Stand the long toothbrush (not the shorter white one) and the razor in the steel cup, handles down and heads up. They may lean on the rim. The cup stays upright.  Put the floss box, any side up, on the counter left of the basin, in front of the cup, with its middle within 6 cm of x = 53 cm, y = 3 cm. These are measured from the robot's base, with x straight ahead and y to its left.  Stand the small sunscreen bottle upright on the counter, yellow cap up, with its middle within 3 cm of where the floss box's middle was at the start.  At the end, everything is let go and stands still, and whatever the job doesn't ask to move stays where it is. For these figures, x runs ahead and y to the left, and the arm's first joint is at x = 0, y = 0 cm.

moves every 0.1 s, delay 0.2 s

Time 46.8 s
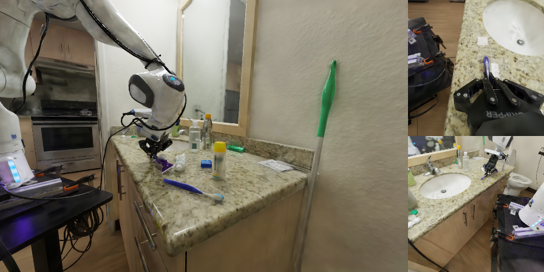C508 R445547410465579551582499557012e380412376

R485456521501495498490
R478450529502491497490
R473449534502489496490
R470449537502487494490
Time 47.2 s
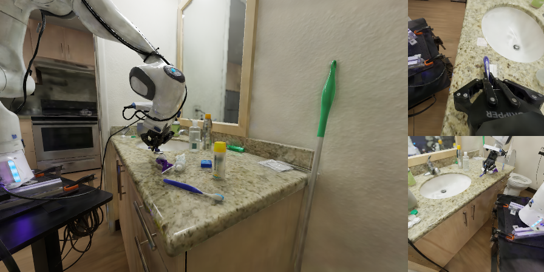C508 R445535417465578551578494562012e374408377

R468451536502486493490
R473465522501489495490
R479479508500493498490
R485492497499496500490
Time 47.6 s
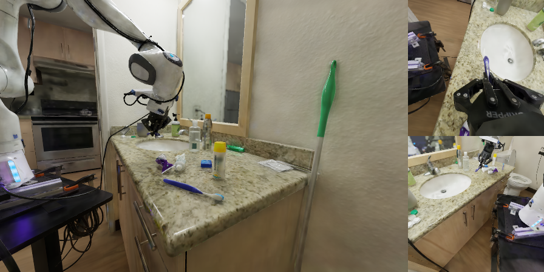C508 R440523429465579550571487570012e367404378

R488499492
R490501492
R491500493
R493498494
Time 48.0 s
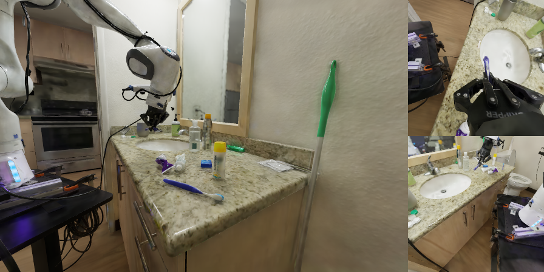C508 R438522429464579550569486571012e363403378

R495497497
R497497499
R498497501
hold
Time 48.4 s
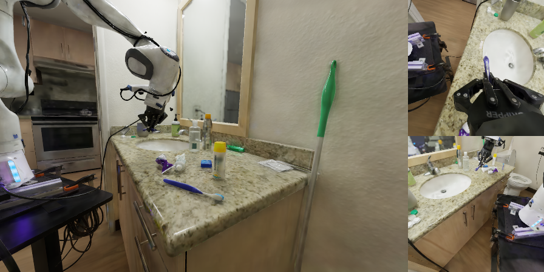C508 R437521428463579549568487572012e363403377

hold
hold
hold
hold
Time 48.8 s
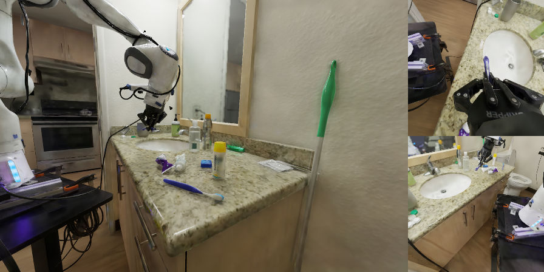C508 R436521428463579549568487573012e362402378

R501501501500500500490e501500501
R502501506501497498490e501501502
R503500514502492495490e502501504
R504499524503485490490e503502508
R506498535505479486490e504503511
R509498545506474482490e505503514
R509498554507469479490e506504517
R509498561509464477490e508506520
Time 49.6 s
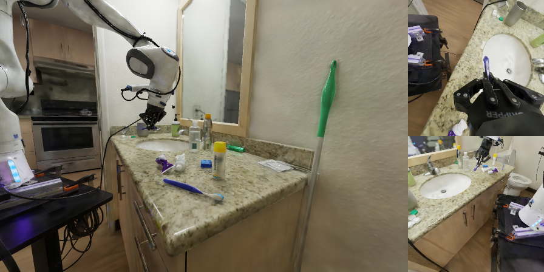C508 R435520436463581546553478582012e361402379

R507498568510460476490e509507523
R504498574511457475490e510508525
R501498581512454474490e510509527
R496497586514452473490e509510529
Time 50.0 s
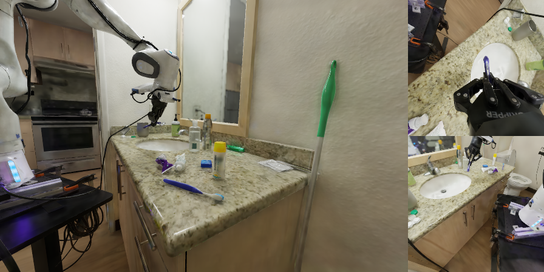C508 R434517454466585540512462592012e360403384

R491495590515450472490e508510531
R485494593516449472490e506511532
R478492594516448472490e504511532
R472491595516448473490e502511533
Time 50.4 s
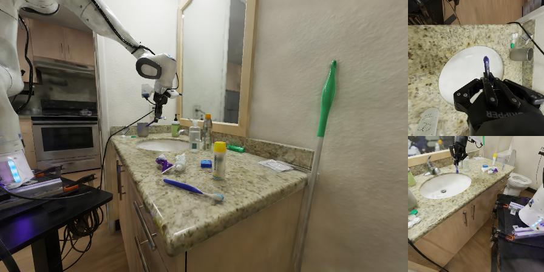C508 R428513479470588536457454577012e360404391

R467490594516449474490e500512533
R462489592516450474490e499512533
R459489588516452475490e497512532
R456489583516454477490e496512531
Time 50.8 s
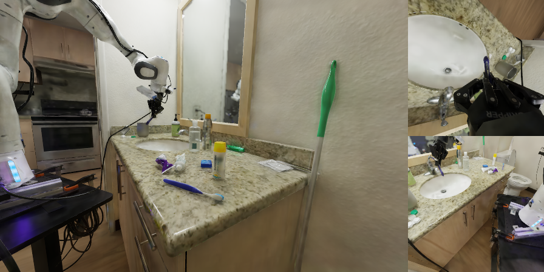C508 R415508506474590536415461536012e357405398

R455489577516457479490e495512529
R457490570515461480490e495512527
R460491563514465482490e495511525
R464493555512469484490e496511523
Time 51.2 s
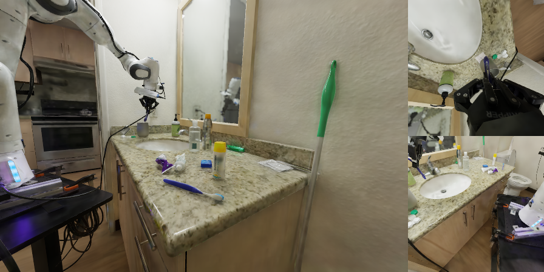C508 R396501529477589539403481485012e354407405

R469495547510474486490e497510521
R478498538509480489490e498509518
R488501529507486492490e500508515
R497504521505492495490e502507513
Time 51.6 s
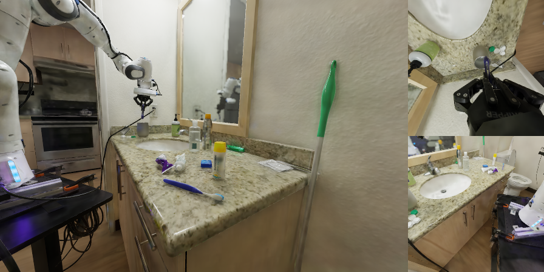C508 R385498539477588541408494462012e352408408

R503505516503495496490
R505506514503497497490
R505506513502498498490
R504506513502498498490
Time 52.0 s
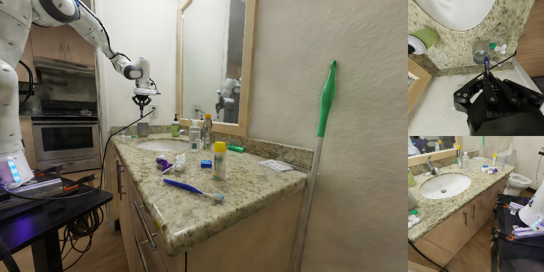C508 R383497541477588542410497456012e351408409

R504506513502498498490
R504505511
R502504508
R502502504
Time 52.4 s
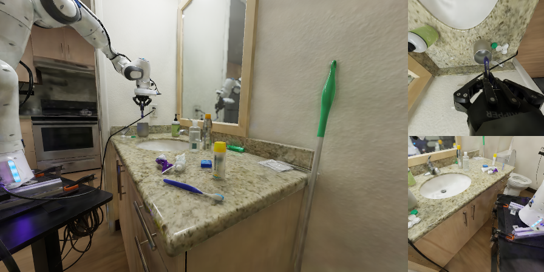C508 R384499544478588543411499455012e352409410

hold
R500498499
R500498499
R499498498
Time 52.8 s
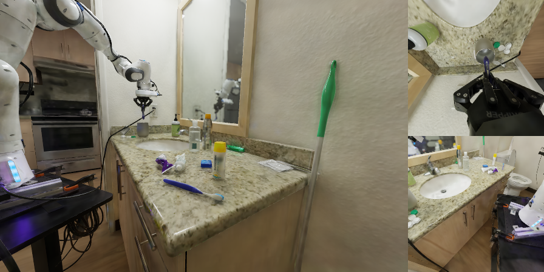C508 R384499545478588543411500454012e352410412

R499499498
R499499498
R499499498
R499499498
R499499498
R499499498
R493504507
R487509517
R486520520
R489530521
R497539515
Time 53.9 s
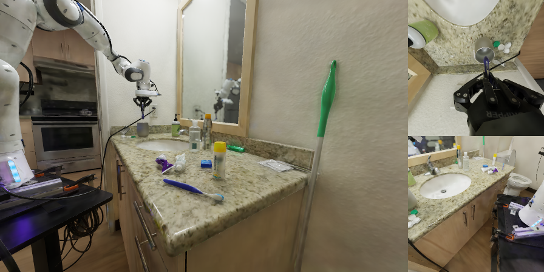C508 R381501547477588543412500453012e352411414

R502542509
R505542504
R504541501
R503541499
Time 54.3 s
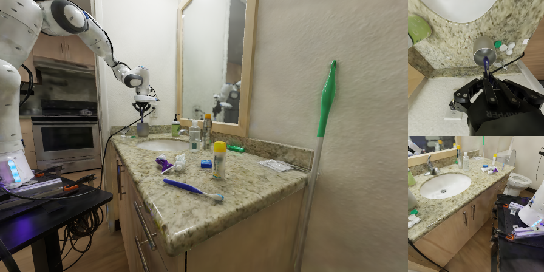C508 R381511549478588542411500454012e353414418

R502540498
R500532498
R500523499
R499513500
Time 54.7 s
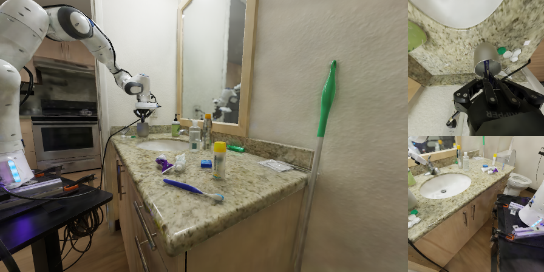C508 R382524548479589541411500454012e355417421

R499507501
R498504501502501502514
R498503501502501502514
R498503501502501502514
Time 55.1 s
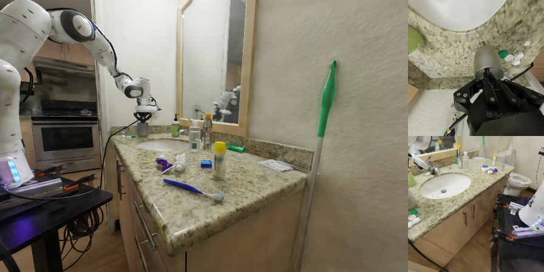C508 R382525548479589541411500454012e356418422

R498503500502501501505
R498503500
R498503500
R499503499
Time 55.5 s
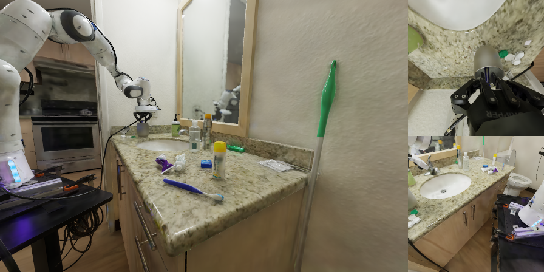C508 R382526548479588542411500455026e356418422

hold
hold
hold
hold
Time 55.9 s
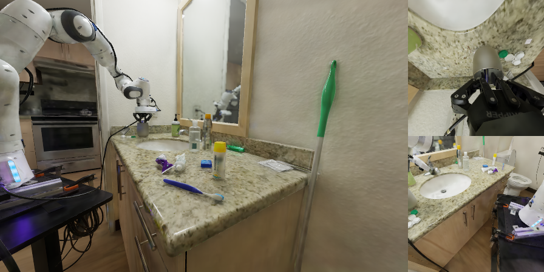C508 R382526548479588543411500455026e356418421

R502485496
R505470491
R511454479499503502500
R514443468497506504500
R518437453494512506500
R521437443491517508500
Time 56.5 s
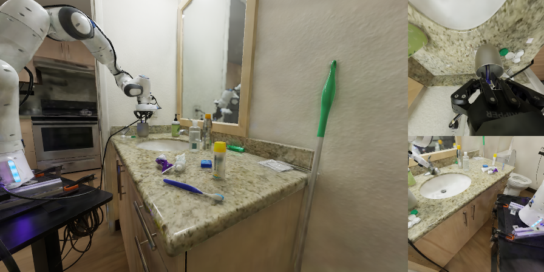C508 R385518546479587545410501456026e355415417

R521438437490520508505
R520440435489521508505
R520442434489521508505
R520443434489521508500
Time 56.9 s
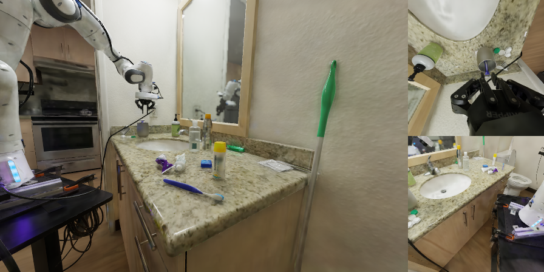C508 R393499534479587544404492472031e352407405

R522444435489521508500
R522444435488521508500
R523445436488522508500
R523444437488522507500
